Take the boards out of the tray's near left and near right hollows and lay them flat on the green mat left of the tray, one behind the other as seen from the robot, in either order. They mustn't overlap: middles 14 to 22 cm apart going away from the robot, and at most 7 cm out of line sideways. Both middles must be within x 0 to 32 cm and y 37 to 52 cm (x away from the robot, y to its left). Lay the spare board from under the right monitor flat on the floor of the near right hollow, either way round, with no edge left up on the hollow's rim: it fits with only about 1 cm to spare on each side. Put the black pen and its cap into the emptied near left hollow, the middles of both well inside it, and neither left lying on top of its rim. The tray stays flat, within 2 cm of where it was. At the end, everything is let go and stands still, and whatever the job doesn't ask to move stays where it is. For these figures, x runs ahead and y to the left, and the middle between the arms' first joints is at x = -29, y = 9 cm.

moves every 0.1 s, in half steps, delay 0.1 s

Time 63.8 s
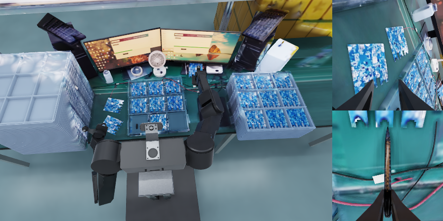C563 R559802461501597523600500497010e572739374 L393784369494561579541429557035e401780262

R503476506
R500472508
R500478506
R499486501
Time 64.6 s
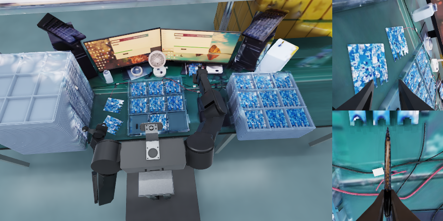C563 R560796458502597523600499495010e577739371 L393784369494561579541429557035e401780262

R489444473
R492432479506496503500
R492460488e525482491
R497488494e514486497
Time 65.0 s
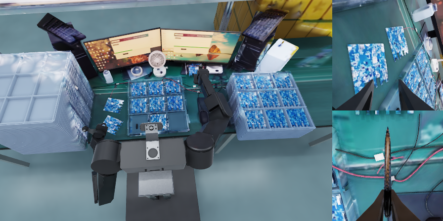C563 R559787452501597523600501496010e583739367 L393784369494561579541429557035e401780262

R500506494
R497496500
R497496500
R497496500
hold
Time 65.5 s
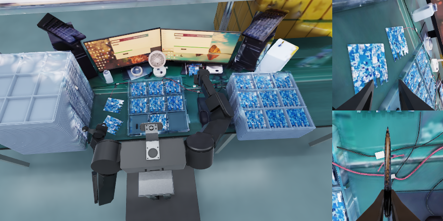C563 R559787451500597523600500496010e585738366 L393784369494561579541429557035e401780262

hold
hold
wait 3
R458492469510492501500
R414484436520482502500
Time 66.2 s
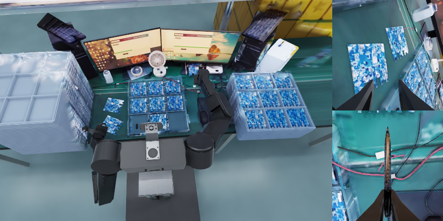C563 R559785451501597525600500496010e585739365 L393784369494561579541429557035e401780262

R381492408523468502500
R375500402521470504500
R379496407520472505500e508528471
R379502404516474504500e498522485
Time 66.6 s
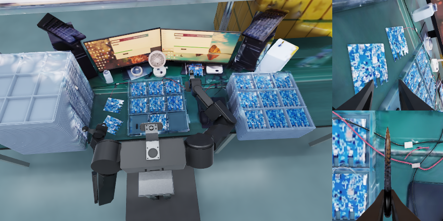C563 R539782437496591541599500510010e589746358 L393784369494561579541429557035e401780262

R383518399507476501500
R379528398504476504500
R368532398502476507500
R361530394503476508500
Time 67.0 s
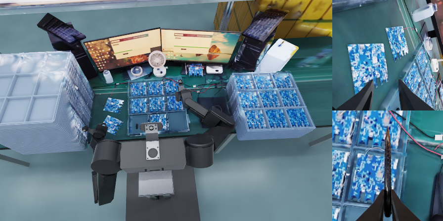C563 R520783420491587548597498522010e586750356 L393784369494561579541429557035e401780262

R363530394503476508500e438544513
R366532391499476507500e431540515
R372526397504476504500
R368524396502478507500
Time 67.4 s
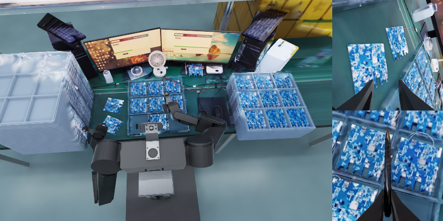C563 R498787403483584552594498534010e575758358 L393784369494561579541429557035e401780262

R370534387497478506500
R372530394500478506500
R375530394500478506500e395542498
R378534397502480504500e391540491
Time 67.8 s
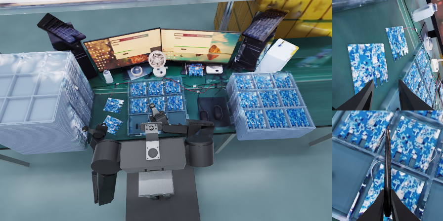C563 R475791385474581552589499546010e558767359 L393784369494561579541429557035e401780262

R407550430500486500500
R436570457494494500500
R470578483496500496500
R477574487494502495500
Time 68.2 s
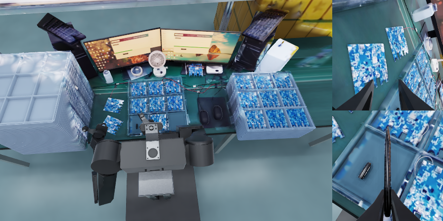C563 R459798374466578552584500554010e545773356 L393784369494561579541429557035e401780262

R483554489494502497500
R487540491
R493526493
R496520496
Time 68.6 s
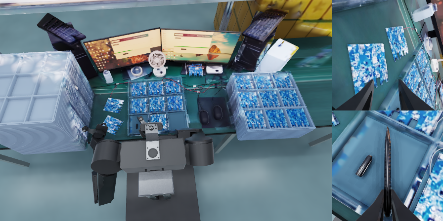C563 R457806373467579552584499554010e544776352 L393784369494561579541429557035e401780262

R494514497497502500507
R494512497496502499507
R496512496496504499506
R496512499
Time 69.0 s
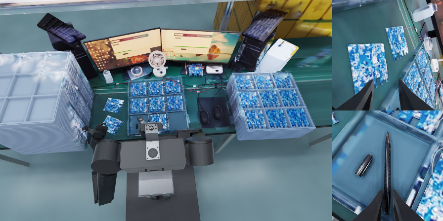C563 R457807373467579552584499555015e544776352 L393784369494561579541429557035e401780262

R494510497
R493506496
R494502497
R497488497
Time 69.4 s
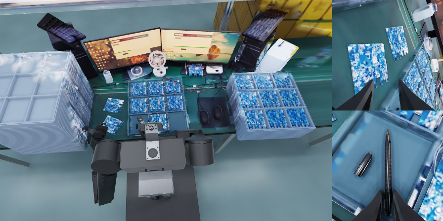C563 R457808372468580551584500554016e543777351 L393784369494561579541429557035e401780262

R500472500
R499444504503498503505
R500422508504496504505
R531406529506494505505
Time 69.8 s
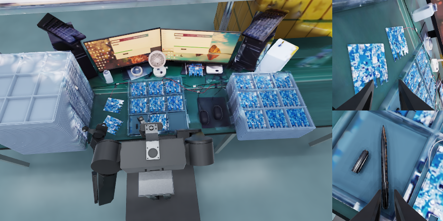C563 R459805372472582549586499551019e544775353 L393784369494561579541429557035e401780262

R562410542504494504500
R600430566508494494500
R609442585515492487500
R605460595522488477500
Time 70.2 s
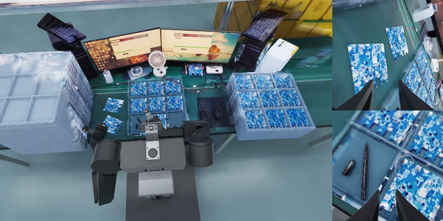C563 R470792381471582549583496556022e555765361 L393784369494561579541429557035e401780262

R604474603526484469500e598402539
R607484605526484464500e592400531
R613492608527484459500
R615506602521486460500
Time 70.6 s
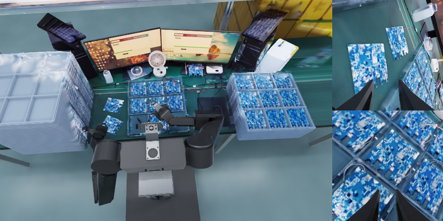C563 R488787400479578559571471564022e573748368 L393784369494561579541429557035e401780262

R618506605523486458500
R620500609524488460500
R621500608524488460500
R623500606524488460500
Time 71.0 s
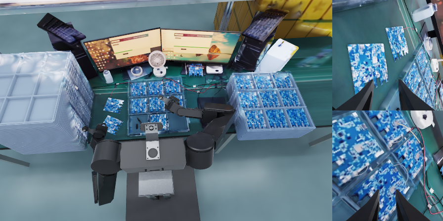C563 R506788419488572569550445567022e584734369 L393784369494561579541429557035e401780262

R624500607523490458500
R625498609523490458500e529460492
R625498606524488460500e524468492
R627504607523492461500
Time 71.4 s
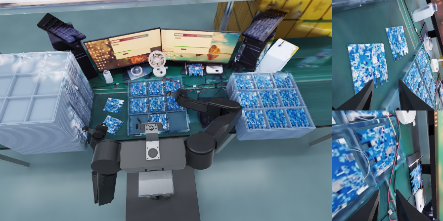C563 R524788438495561579523424561022e589725369 L393784369494561579541429557035e401780262

R626502615524492460500
R601520605515496473500
R575538592505504486500
R538548588503502491500
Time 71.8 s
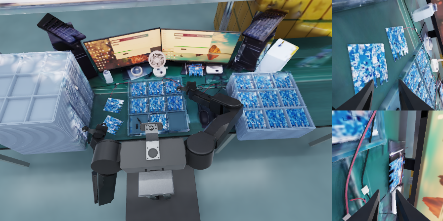C563 R544791459500551586503414551022e587723371 L393784369494561579541429557035e401780262

R526554584
R529552574500506494500
R535556560498506493500
R527548547498506496500
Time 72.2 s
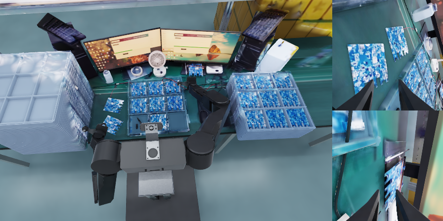C563 R545799475499549587502413549022e573728378 L393784369494561579541429557035e401780262

R523538540500506494500
R518522522498504496500
R517510508498504496500
R514502500
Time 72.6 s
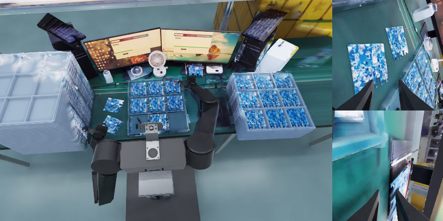C563 R547805481501550587501413550022e561733381 L393784369494561579541429557035e401780262

R508502500
R504502498
R504502498
R504502498
R504502498
R504502498
R504500498
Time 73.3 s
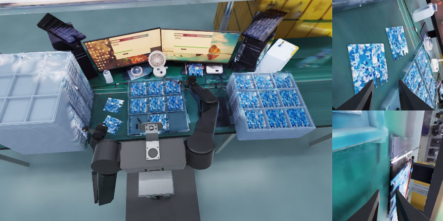C563 R548806481501550586501414550022e561733382 L393784369494561579541429557035e401780262

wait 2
R502504513500506500500
R502508524500512500500
R497506530501510499500
R488502527
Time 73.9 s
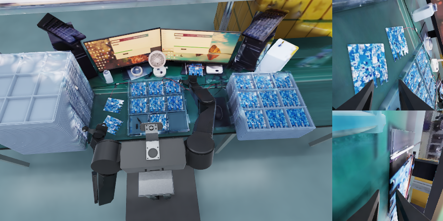C563 R549807484505550586502414550022e556734383 L393784369494561579541429557035e401780262

R502498518501504501494
R515496514501508499494
R510496507500504500489
R499496504501504501493
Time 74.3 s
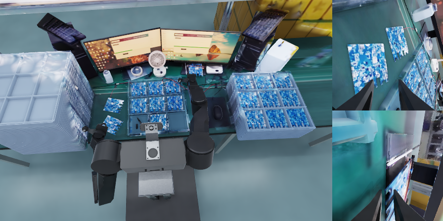C563 R550807487506550586502413550014e546735384 L393784369494561579541429557035e401780262

R492496503500500503489
R489496503500500503492
R489492503503500503493
R487490502504500501493
